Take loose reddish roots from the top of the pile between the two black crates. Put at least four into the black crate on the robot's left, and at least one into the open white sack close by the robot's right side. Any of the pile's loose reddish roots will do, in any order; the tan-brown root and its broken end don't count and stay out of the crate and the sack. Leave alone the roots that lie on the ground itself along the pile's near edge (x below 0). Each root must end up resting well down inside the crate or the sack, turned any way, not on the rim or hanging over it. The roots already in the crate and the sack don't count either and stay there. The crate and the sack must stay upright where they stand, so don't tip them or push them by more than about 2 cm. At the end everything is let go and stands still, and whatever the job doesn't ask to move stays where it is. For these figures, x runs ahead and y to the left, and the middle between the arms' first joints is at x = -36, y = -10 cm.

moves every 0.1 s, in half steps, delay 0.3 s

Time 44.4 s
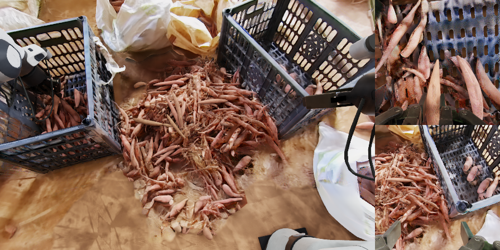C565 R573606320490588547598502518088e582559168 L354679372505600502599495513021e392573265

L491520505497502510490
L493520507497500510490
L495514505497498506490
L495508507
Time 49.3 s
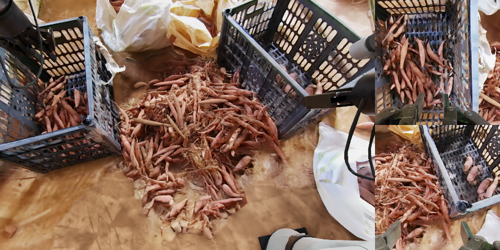C565 R573606320490588547598502518088e582559168 L392614361502600507598497519032e415540238

L586502480507494491500
L590506479507494491500
L592508479508494489500
L602512479510494489500
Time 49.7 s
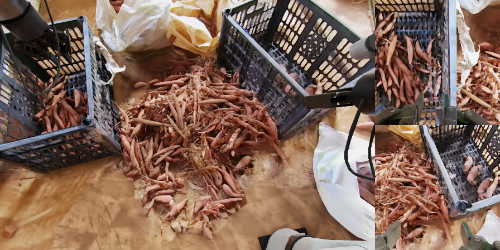C565 R573606320490588547598502518088e582559168 L404614359503599511597494522032e418538233

L584510480508494489500
L586516478508494489500
L586520476510494489500
L595526476510492489500
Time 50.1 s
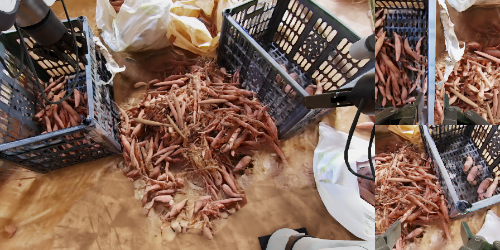C565 R573606320490588547598502518088e582559168 L416615358505599514597492524032e422536229

L578522477507494491500
L580528476507494491500
L580532476507494491500
L587540474510492489500
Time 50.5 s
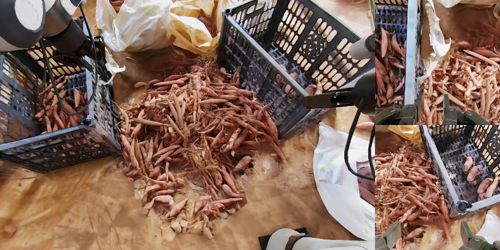C565 R573606320490588547598502518088e582559168 L428618356507598518596488527032e424534225

L570532476507494491500
L569538474507494491500
L568544476507492491500
L575552475510492489500
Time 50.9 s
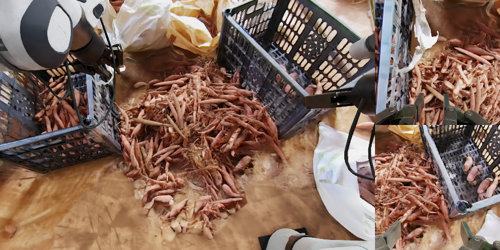C565 R573606320490588547598502518088e582559168 L439624354508597522595485529032e426534223

L562542477505494491500
L562546475505494491500
L562548475505492491500
L570554476507492491500
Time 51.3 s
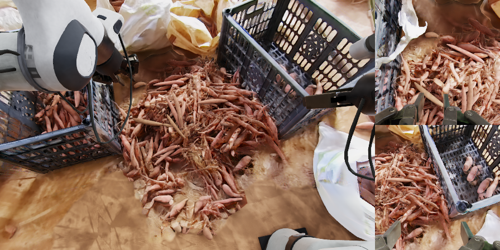C565 R573606320490588547598502518088e582559168 L448631353510596526594482531032e428534222

L558546478505494493500
L560550481505494493500
L561556485505494493500
L567564488505494493500
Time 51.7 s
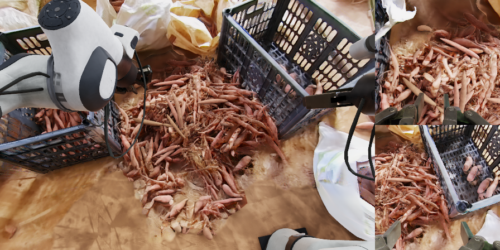C565 R573606320490588547598502518088e582559168 L457638350511595529592479533032e429534221

L556558492503496494500
L553566498503496496500
L549574507503496496500
L549578509503496494500
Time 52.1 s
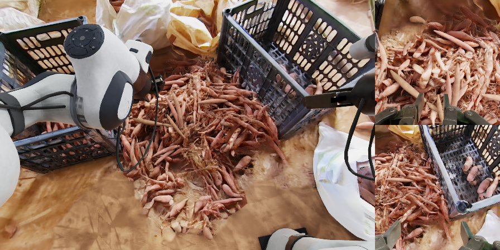C565 R573606320490588547598502518088e582559168 L465645346512594533591476535032e431534222

L545572509503496494500
L534566513
L524558518
L515548520
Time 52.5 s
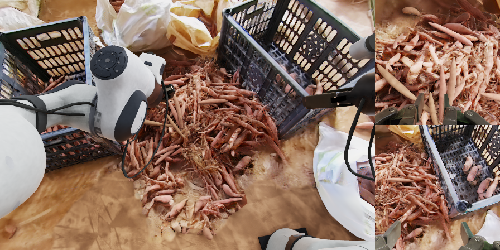C565 R573606320490588547598502518088e582559168 L472654346512593535590475536032e431535227

L511540522
L511534522
L511530522
L511528522
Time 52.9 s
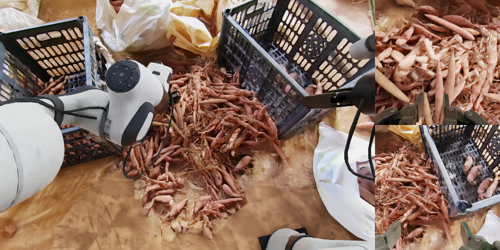C565 R573606320490588547598502518088e582559168 L475662346513593535589474536032e431538234

L511528522
L511528522
L511524520
L509518520
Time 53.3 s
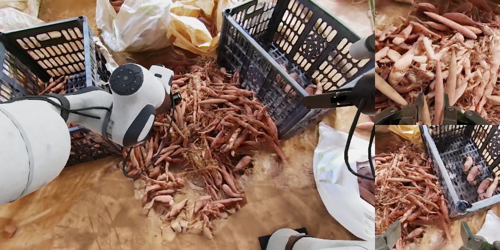C565 R573606320490588547598502518088e582559168 L475665347513593535589474536032e431539237

L508514517
L506510517
L504508515
L504508515
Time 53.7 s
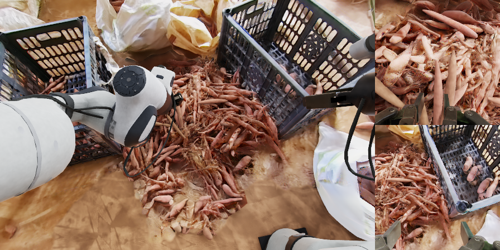C565 R573606320490588547598502518088e582559168 L476667348513593535589474536032e431540239

L504510513
L505508509
L503506505
hold
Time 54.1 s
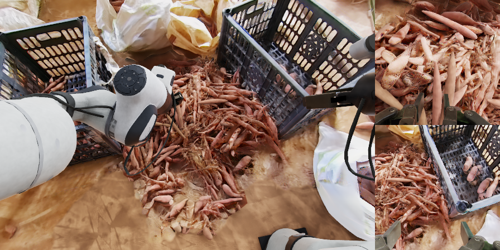C565 R573606320490588547598502518088e582559168 L476667349513593535589473536032e431541240

hold
L498496498
L498496498
L498496498
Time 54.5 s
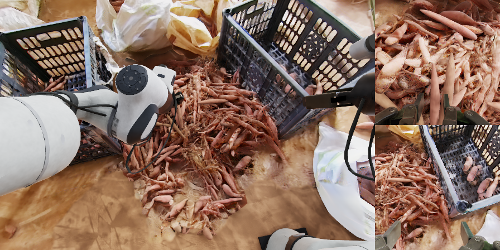C565 R573606320490588547598502518088e582559168 L477669350514593535589473537032e431542241

L498496498
L498496498
L498496498
L498496498
L498496498
L498496498
L498496498
L498496498
L498496498
L498496498
L496498497
L497500495
L497502495
L497502495
L497502495
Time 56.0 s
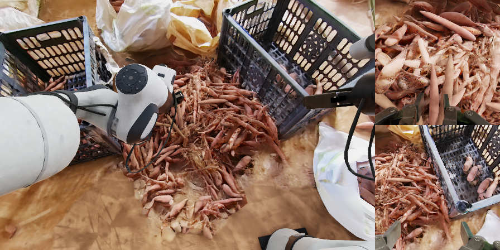C565 R573606320490588547598502518088e582559168 L477668350514592536589473536032e431542241

L503508507494500499500
L510514518490498497500
L509516520492498497500
L513518522493500495500
L515524520495500495500
L515530518495500495500
L515532520495500495500
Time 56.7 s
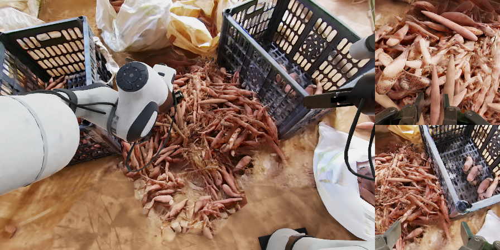C565 R573606320490588547598502518088e582559168 L477668350513593534589474537032e431542241

L515530520497500495500
L515530522
L515528522
L515530524499500496476
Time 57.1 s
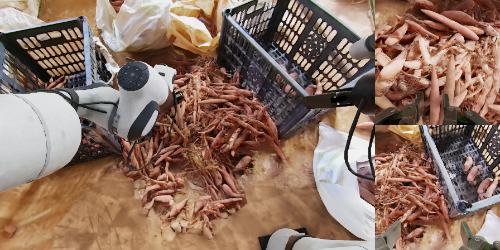C565 R573606320490588547598502518088e582559168 L477670351513593533589474538032e431542243

L515532524499500496476
L515536524497500495478
L509544524496500497493
L509544524496500497488
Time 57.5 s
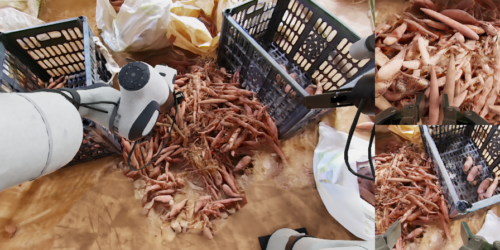C565 R573606320490588547598502518088e582559168 L478670351513593533589474537023e431543243

L509544524496500497488
L509544524497500495488
L509544524
L509544524
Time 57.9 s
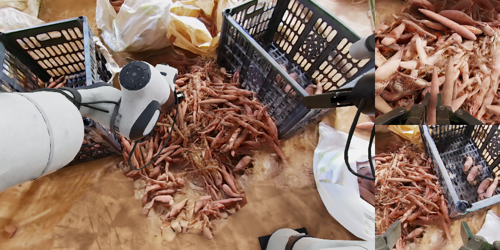C565 R573606320490588547598502518088e582559168 L478670351514593534589474537013e432543243

L509544524
L509544524
L509544524
L509544524
L502516510
L496488497
L482448487
L467408477
L443376477
L424358479
L413356485
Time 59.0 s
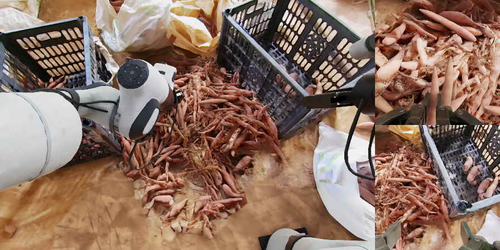C565 R573606320490588547598502518088e582559168 L477667351515593533588472539013e431542241

L410364491
L417378498
L427388503498506498490
L456424508498506498490
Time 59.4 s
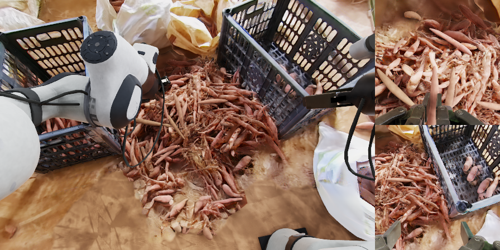C565 R573606320490588547598502518088e582559168 L466647351514593533588473540013e430535227

L482458510499508496490
L505486509497508495490
L513502508497508493490
L513504508497508493490
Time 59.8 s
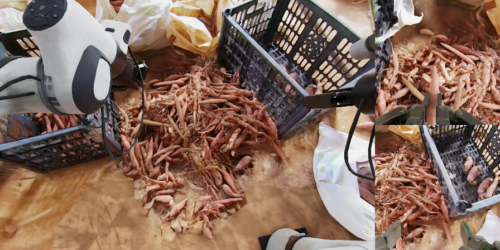C565 R573606320490588547598502518088e582559168 L454631350512593534588474541013e430533217

L513502510497508493490
L511502510499506496490
L508502511499506496490
L506504511
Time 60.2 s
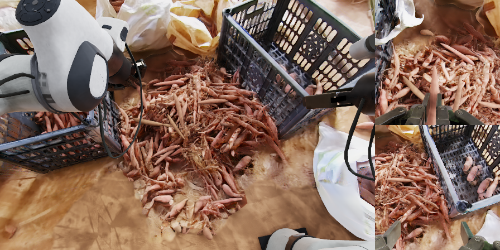C565 R573606320490588547598502518088e582559168 L454630350512593533588474540013e430532216

L505506509
L501504506
hold
hold
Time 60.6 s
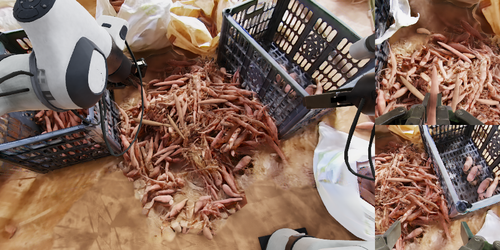C565 R573606320490588547598502518088e582559168 L455630350515593532588473538013e430533217

hold
L501498496
L499498496
L499498496
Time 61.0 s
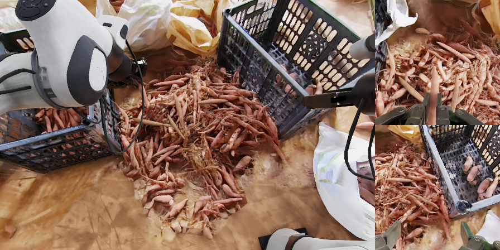C565 R573606320490588547598502518088e582559168 L455631351516593532588472537013e430533218

L499498496
L499498496
L499498496
L499498496
L499498496
L499498496
L499498496
L499498496
L471478504498498502490
L444458510495498503490
L420444518495498505490
L409438525493500505490
L409442529493500505490
L434462525495502505490
L433472526493502505490
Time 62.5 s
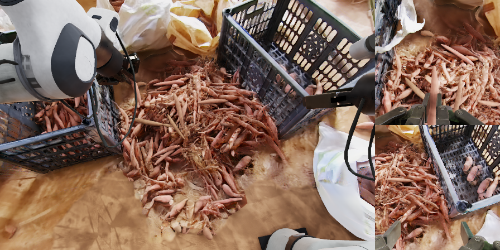C565 R573606320490588547598502518088e582559168 L449626352515594530588474539013e429533217

L429478530491502507490
L414478536489502508490
L426486537491502509490
L419492545491502509490
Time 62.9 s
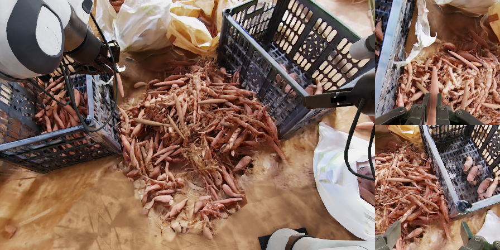C565 R573606320490588547598502518088e582559168 L438618353514595527588475540013e427533218

L414498546489502508490
L404500548487502508490
L418502546491502509490
L414506548491502509490
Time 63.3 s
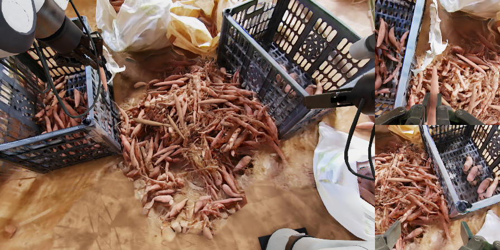C565 R573606320490588547598502518088e582559168 L428613355512596523589479541013e425533220

L410510547489502508490
L400510548486502510490
L415512544489502508490
L412522550489502508490
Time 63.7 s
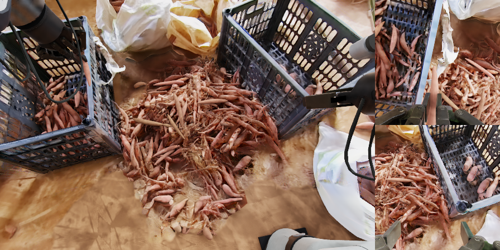C565 R573606320490588547598502518088e582559168 L417611358510598519589482542013e422535226

L409532551488502510490
L401538552486500510490
L418536548489500508490
L422550551489500508490
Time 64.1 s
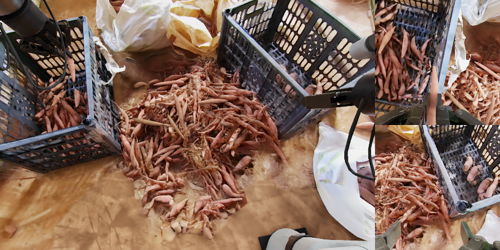C565 R573606320490588547598502518088e582559168 L406610361509599514590486542013e418538233

L424564551488502510490
L419576553488502512490
L434566547490502511490
L443576546491500509490
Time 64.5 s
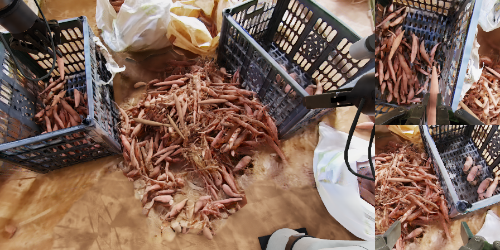C565 R573606320490588547598502518088e582559168 L396614365507599510590490543013e414542241

L449586545490500511490
L451598545490502511490
L460584539492502511490
L466590541494502511490
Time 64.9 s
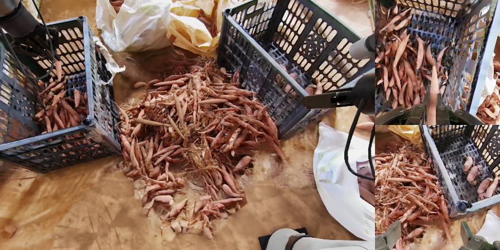C565 R573606320490588547598502518088e582559168 L389622369506600506590493543013e410547248

L471594544496502512490
L473604547498502512490
L475588543498502512490
L477596543499502510490
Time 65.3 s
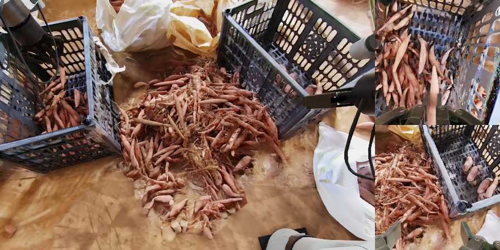C565 R573606320490588547598502518088e582559168 L385633371505600501590495543013e408552254

L477600543501502510490
L477608545501502510490
L478592539500502512490
L478598539500502512490
